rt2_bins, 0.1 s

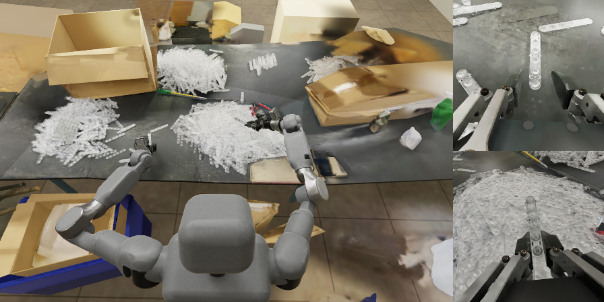R 781 -140 88, 46 67 -59, 83 -56 1, 17. L 660 415 25, 74 19 -64, 24 -97 0, 40. Camera -104 -6 1140, 55 -2 -83, 2 -100 3

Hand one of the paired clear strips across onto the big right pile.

0 128 128 126 128 128 128 248 128 128 127 128 128 128 136
